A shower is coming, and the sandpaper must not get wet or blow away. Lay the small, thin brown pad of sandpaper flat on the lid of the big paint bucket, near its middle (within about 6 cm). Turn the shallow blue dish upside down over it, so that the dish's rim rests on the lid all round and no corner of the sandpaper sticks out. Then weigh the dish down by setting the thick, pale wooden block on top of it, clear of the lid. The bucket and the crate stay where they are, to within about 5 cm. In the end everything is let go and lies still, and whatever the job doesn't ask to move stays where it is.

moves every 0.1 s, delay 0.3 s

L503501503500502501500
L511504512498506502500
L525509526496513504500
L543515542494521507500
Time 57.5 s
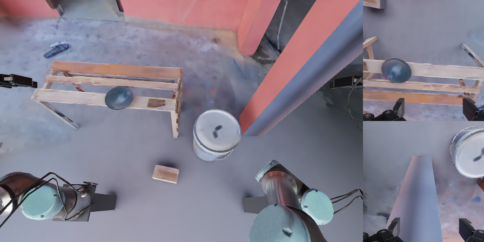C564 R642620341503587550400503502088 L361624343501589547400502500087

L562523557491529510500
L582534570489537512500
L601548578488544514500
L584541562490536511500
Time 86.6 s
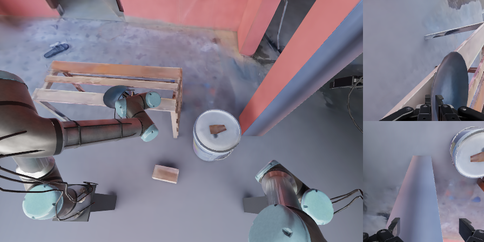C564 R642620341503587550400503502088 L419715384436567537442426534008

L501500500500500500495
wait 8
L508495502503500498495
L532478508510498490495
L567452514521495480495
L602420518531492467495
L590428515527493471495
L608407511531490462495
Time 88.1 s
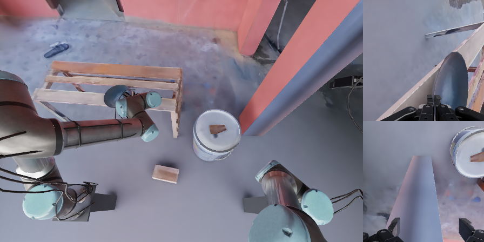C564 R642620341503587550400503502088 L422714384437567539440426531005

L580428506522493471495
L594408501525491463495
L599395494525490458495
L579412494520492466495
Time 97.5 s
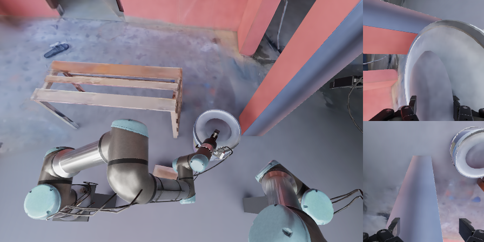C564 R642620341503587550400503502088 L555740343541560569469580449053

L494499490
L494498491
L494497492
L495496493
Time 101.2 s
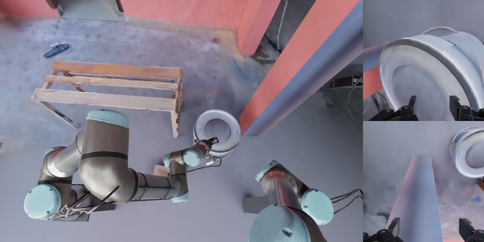C564 R642620341503587550400503502088 L545739333539577550417553483054

L479494485501540520500
L479493485501539518500
L479493485500538516500
L480493485500536514500
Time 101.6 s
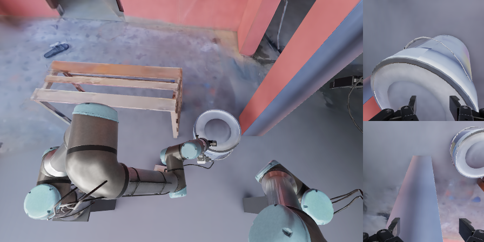C564 R642620341503587550400503502088 L541738330537584539407534514054

L481493486500534512500
L482493487500531510500
L484493488500527508500
L486494490500523507500
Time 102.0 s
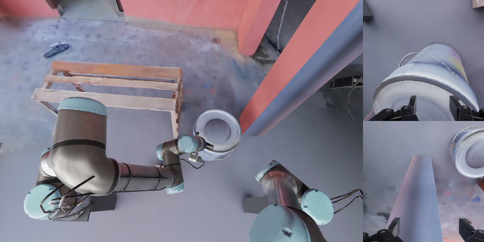C564 R642620341503587550400503502088 L536737326535589528412521543054

L489495492499518505500
L492496494499513504500
L494497496499508502500
L496498498500504501500
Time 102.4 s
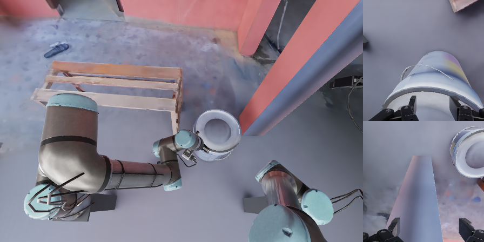C564 R642620341503587550400503502088 L532735323534592519424515563054

L498499499
hold
hold
L498504501500501500500
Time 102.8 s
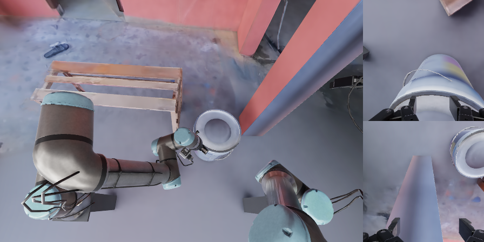C564 R642620341503587550400503502088 L531734322533593516429514569054

L493516503500504501500
L485535505500508502500
L472558507499513503500
L459579508499518504500
L444597507498523504500
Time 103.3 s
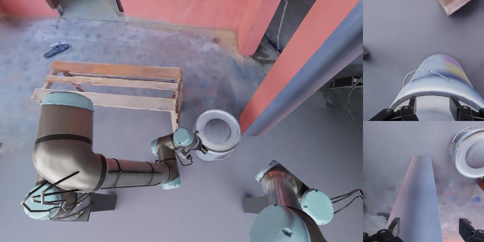C564 R642620341503587550400503502088 L530735322533593516430513570054

L428610504498527503500
L440588502499522502500
L429591498499524501500
L417592493499526501500
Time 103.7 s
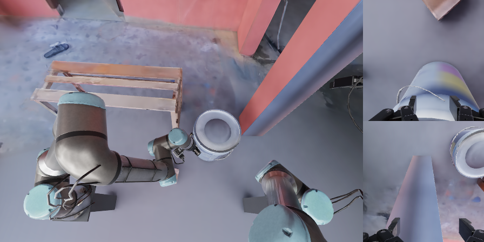C564 R642620341503587550400503502088 L521752324533594510440512579054

L401597486498530500500
L418576487498524499500
L410573480498526498500
L405567474498527496500
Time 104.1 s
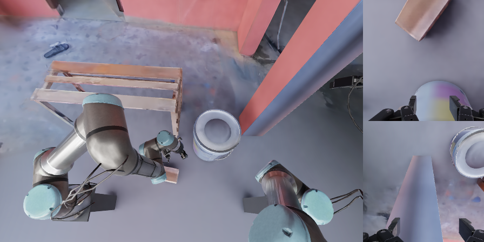C564 R642620341503587550400503502088 L504774323533594503458512590054

L396564466499529495500
L417548471499523496500
L416541467499523495500
L420533464500522494500
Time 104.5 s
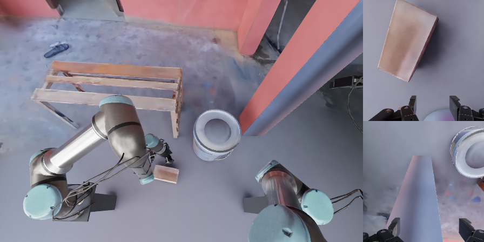C564 R642620341503587550400503502088 L483793319534594494479514597054

L420528462500522493500
L426522461500521493500
L437516465500518493500
L453510473500513495500
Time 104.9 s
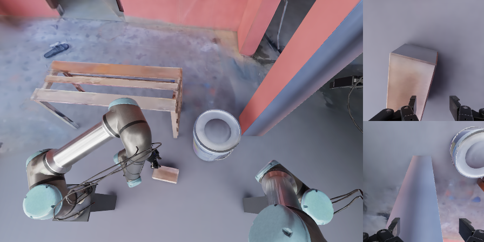C564 R642620341503587550400503502088 L462804311536592486500515599054

L469506482500508496500
L482503489500505498500
L490502494
L495501497
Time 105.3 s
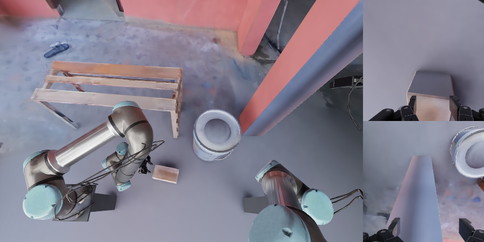C564 R642620341503587550400503502088 L447808303538590481516514598054

L497501498
L498501499
L499501499
hold
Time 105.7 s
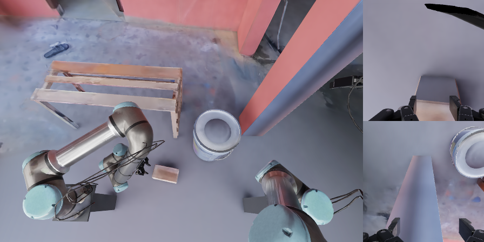C564 R642620341503587550400503502088 L444809301539590480519513597054

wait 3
R499502502
R496510507499499500500
R491521514498497500500
R483537523497495500500
R472553532496493500500
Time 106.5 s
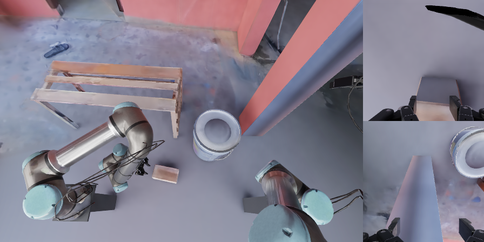C564 R642620341503586550400503502088 L443809301539590480519514597054

R458568538495491500500
R441583541494490499500
R424596540494488498500
R436578529495491499500
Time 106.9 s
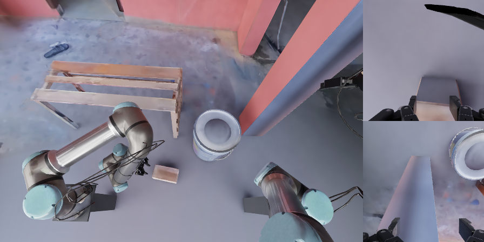C564 R638628346502588548400503499088 L443809301539590480519514597054

R422585522496490498500
R409593512496489497500
R424575506497492497500
R410585495498490497500
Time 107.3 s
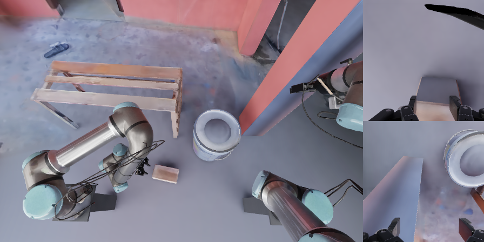C564 R624648356498590544401503490088 L443809301539590480519514597054

R399591480499489496500
R418573479499491497500
R409580464500490496500
R407583448501490496500
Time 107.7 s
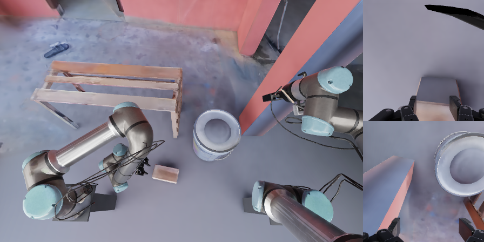C564 R604668358497591542402505482088 L443809301539590480519514597054

R426566454501492497500
R424569440502491497500
R429568428502490497500
R432568416503489497500
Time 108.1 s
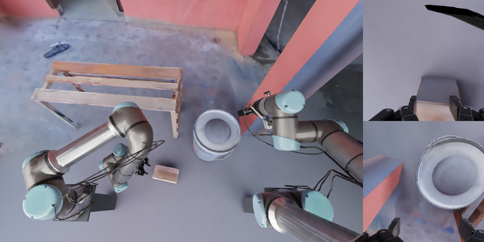C564 R582687351496591541404508474088 L443809301539590480519514597054

R449552430503492498500
R457547427503492499500
R466540429504492499500
R473536431504493499500
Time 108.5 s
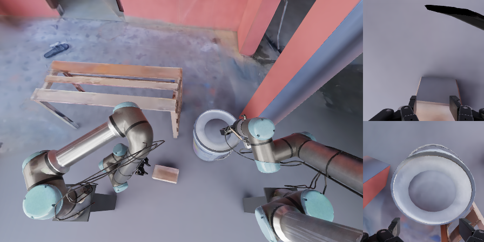C564 R564703335495591542406511466088 L443809301539590480519514597054

R479530438503493500500
R486522452503495500500
R492514468502497500500
R496508482
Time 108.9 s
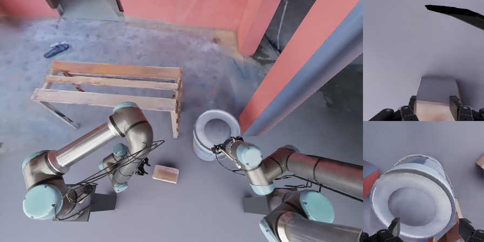C564 R555714318493589545409513461088 L443809301539590480519514597054

R498504490
R499502495
R500501498
hold
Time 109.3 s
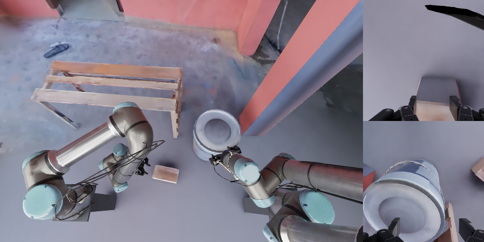C564 R552718309492588546410514458088 L443809301539590480519514597054

hold
R498501501500499500500
R492503503500497499500
R483507507500494499500
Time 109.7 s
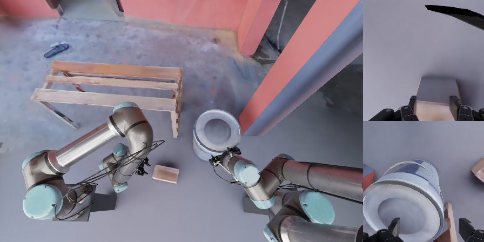C564 R552718308492588546410514458088 L443809301539590480519514597054

R472512512501491498500
R460519516502487498500
R449528519502483497500
R439538520503480497500
R432550518503477496500
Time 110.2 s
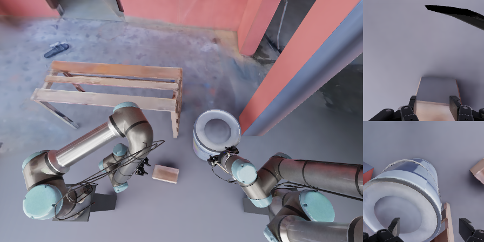C564 R549720310491588546412515454088 L443809301539590480519514597054

R426563514504475496500
R424575508505473495500
R424588500505472495500
R427599491506471495500
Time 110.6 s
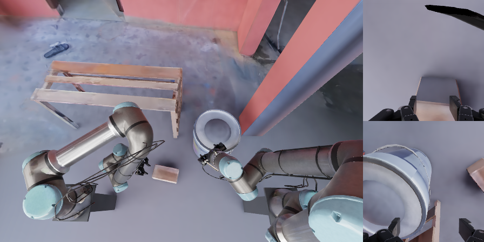C564 R535728314486588546421518442088 L443809301539590480519514597054

R433608481506470495500
R442614472506470495500
R459589475505477496500
R468590469505478497500
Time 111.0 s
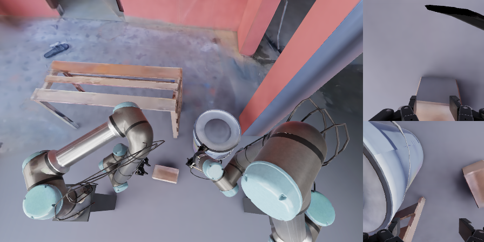C564 R517748315479586546437524426088 L443809301539590480519514597054

R476590464505479497500
R482594459505478497500
R489595455505478497500
R496590455505480497500
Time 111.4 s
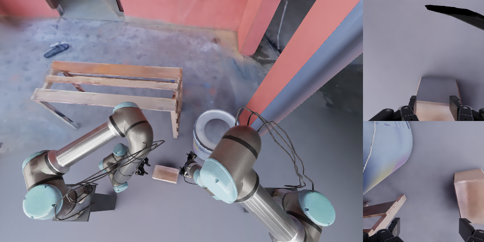C564 R505772309473585545455530416088 L443809301539590480519514597054

R501579458505482497500
R504565464504485498500
R505547473503489499500
R504530482502493499500
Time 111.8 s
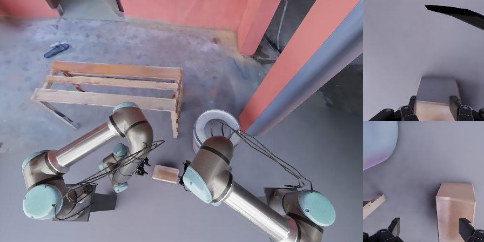C564 R502794299467584543472534410088 L443809301539590480519514597054

R502517490501496500500
R501509495
R500504498
R499502499
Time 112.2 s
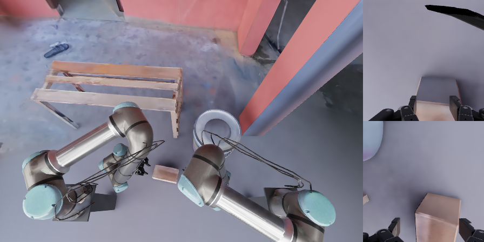C564 R503807291464583542481537409088 L443809301539590480519514597054

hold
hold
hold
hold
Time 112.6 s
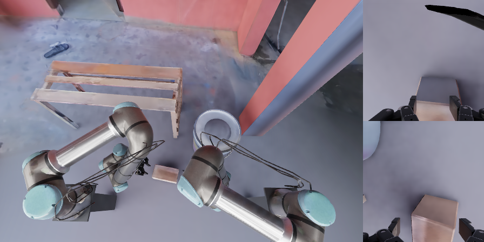C564 R503808290463583541482537409088 L443809301539590480519514597054

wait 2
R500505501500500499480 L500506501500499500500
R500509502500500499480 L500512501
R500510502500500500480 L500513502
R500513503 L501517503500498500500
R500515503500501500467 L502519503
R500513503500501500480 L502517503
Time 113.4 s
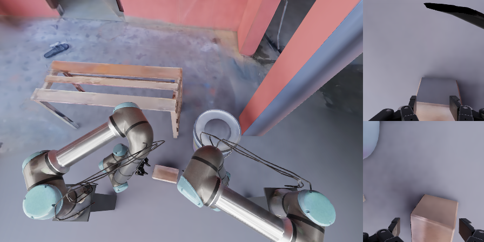C564 R503809290463583541483537409084 L443810301539590480519514597054

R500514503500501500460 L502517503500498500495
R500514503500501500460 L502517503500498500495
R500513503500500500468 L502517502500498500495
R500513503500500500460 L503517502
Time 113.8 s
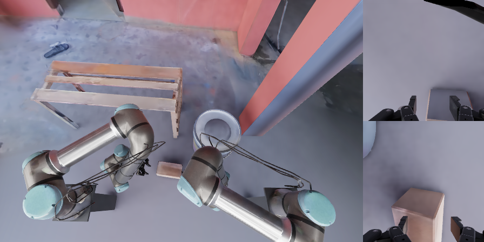C564 R503812291463583541482537409064 L443814302539590480518514597054

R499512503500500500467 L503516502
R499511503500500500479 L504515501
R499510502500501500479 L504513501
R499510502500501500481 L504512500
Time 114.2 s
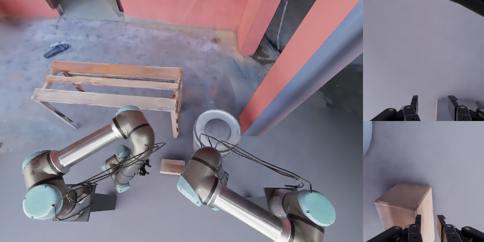C564 R503815291463583541482537409028 L444818302539590480516514598048

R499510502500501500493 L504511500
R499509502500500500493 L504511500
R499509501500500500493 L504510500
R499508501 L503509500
